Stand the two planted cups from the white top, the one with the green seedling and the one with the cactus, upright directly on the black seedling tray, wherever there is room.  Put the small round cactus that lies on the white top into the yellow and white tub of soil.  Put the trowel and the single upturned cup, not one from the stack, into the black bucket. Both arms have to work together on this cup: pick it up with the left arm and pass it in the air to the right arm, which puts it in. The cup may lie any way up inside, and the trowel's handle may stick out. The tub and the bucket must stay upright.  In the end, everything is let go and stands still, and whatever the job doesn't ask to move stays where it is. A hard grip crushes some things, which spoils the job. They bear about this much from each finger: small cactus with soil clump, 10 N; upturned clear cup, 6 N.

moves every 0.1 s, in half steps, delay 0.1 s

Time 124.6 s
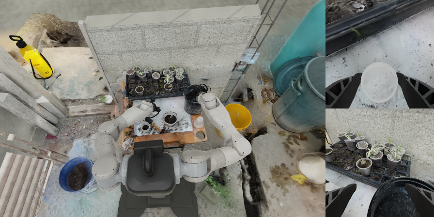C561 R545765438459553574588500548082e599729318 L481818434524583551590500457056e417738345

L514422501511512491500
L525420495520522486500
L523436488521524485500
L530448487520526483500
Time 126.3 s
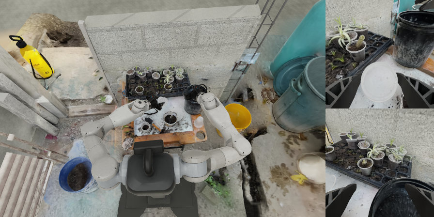C561 R541766437457552574584492554082e599729318 L497782429563553557567500426056e399730341

R371544423527448470500e505490497
R362548401526442473500e505490497
R376540397523446479500e505490497
R420526424513464487500e503494498
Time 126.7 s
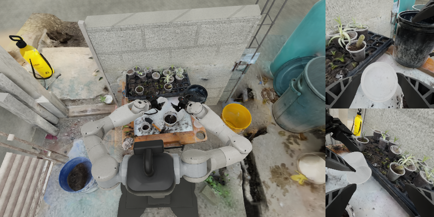C561 R515775420440548564554465577082e599727317 L497782429562553557567500426056e399730341

R470510465504486495500e502496499
R496500493
hold
hold
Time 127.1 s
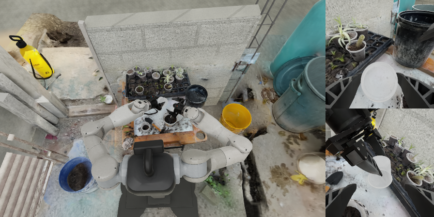C561 R511776415437548561548462579082e599727317 L497782429562553557567500426056e399730341

hold
R493504509500500500494
R486510515500500500494
R481514518
R483516519
R483514519
